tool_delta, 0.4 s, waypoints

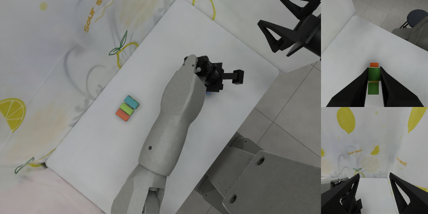R 253 403 242, -79 11 60, 60 0 80, 74. L 229 722 142, 57 82 -8, -13 0 -99, 28. Camera 839, 0 100 7, 100 0 0

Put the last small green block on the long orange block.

R500500500500500499501 L497500506499501500472
